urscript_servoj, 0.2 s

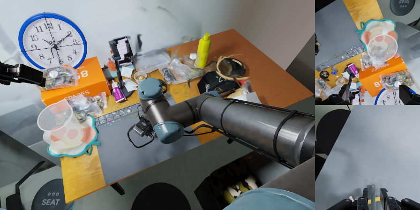R joints 116 -71 113 -133 -92 63, 425 34 40, 3 -2 -100, 60 80 0, 25. L joints 71 -126 112 -103 -82 -15, 379 356 413, 47 -1 -88, 3 100 0, 88. Camera 73 5 752, 58 3 -82, 3 -100 -1
servoj([2.0164, -1.2472, 1.9777, -2.3143, -1.6069, 1.0939]) # right
rq_move(182) # right
servoj([1.2455, -2.1939, 1.9508, -1.7991, -1.4290, -0.2610]) # left
rq_move(0) # left

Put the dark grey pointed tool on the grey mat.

servoj([2.0136, -1.2129, 1.9947, -2.3659, -1.6070, 1.0951]) # right
rq_move(181) # right
